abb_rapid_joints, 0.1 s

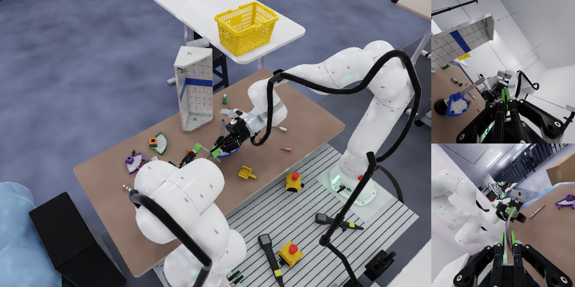R joints 12 1 35 -136 118 125 -107, 314 146 206, -5 99 -13, 84 -3 -55, 20. L joints -13 -6 23 -166 -101 72 94, 355 194 236, 22 -89 40, -45 27 85, 5. Camera -274 578 1171, 50 -38 -78, -60 -80 0
T_ROB_R: MoveAbsJ [12.1,0.8,35.4,-136.5,118.3,125.3,-106.6], vmax, fine, tool0;
T_ROB_R: g_MoveTo 19.8;
T_ROB_L: MoveAbsJ [-13.4,-5.5,23.4,-165.9,-101.3,72.2,93.8], vmax, fine, tool0;
T_ROB_L: g_MoveTo 5.4;

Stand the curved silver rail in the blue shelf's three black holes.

T_ROB_R: MoveAbsJ [12.3,1.7,35.5,-135.8,118.8,125.5,-107.6], vmax, fine, tool0;
T_ROB_R: g_MoveTo 0.5;
T_ROB_L: g_MoveTo 0.4;
